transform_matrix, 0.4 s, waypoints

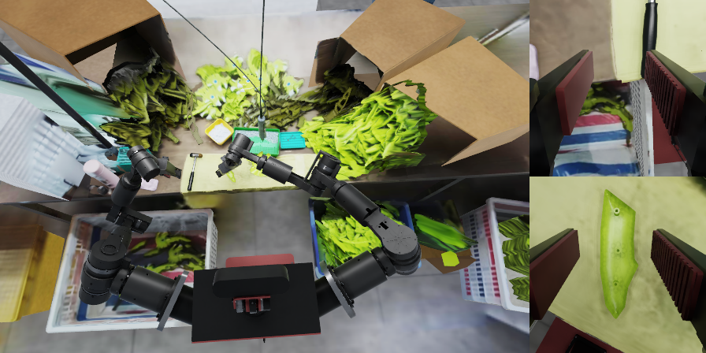R 507 122 45, 30 17 -94, 50 -87 0, 55. L 455 356 134, 18 -2 -98, -14 -99 0, 40. Camera -37 -30 1279, 37 -2 -93, -6 -100 0
right matrix: 0.815 0.498 0.296 0.507 0.469 -0.867 0.167 0.122 0.340 0.003 -0.940 0.045; gripper: 0.055
left matrix: 0.974 -0.139 0.176 0.455 -0.137 -0.990 -0.023 0.356 0.178 -0.002 -0.984 0.134; gripper: 0.040

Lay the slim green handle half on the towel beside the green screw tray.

right matrix: 0.817 0.498 0.290 0.474 0.467 -0.867 0.176 0.093 0.339 -0.008 -0.941 0.118
left gripper: 0.041
